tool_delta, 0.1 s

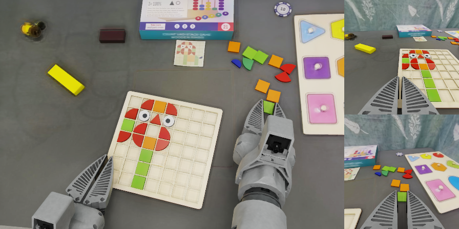R 149 606 186, 24 58 78, 96 -1 -29, 22. L -194 604 74, 20 58 79, 97 0 -25, 6. Camera 623, -9 96 28, 100 9 0

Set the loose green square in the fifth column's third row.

R512497495501501501496 L500500500500500500496
